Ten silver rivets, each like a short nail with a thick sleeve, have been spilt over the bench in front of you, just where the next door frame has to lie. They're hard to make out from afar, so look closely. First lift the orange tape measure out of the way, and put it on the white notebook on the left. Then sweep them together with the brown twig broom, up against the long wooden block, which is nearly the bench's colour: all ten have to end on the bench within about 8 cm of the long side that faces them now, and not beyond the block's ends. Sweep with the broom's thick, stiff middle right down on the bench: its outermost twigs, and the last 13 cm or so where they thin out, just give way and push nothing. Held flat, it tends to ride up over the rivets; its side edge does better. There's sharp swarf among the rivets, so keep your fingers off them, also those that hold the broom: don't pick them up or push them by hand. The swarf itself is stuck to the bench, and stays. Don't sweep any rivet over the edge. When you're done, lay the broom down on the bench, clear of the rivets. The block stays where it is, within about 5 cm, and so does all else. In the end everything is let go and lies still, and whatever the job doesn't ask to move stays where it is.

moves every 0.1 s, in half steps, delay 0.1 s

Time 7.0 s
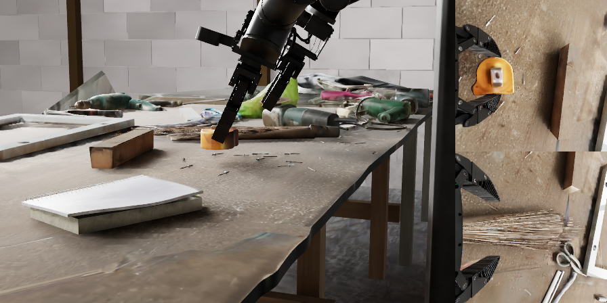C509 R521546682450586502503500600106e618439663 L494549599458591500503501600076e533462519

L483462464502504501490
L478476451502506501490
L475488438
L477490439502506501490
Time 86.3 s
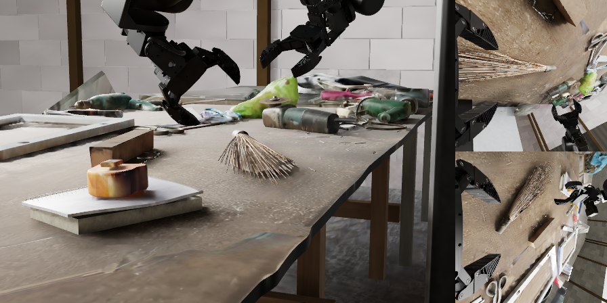C509 R527519673434558452433483572101e603412693 L497531587551553568570429502102e512449495

done
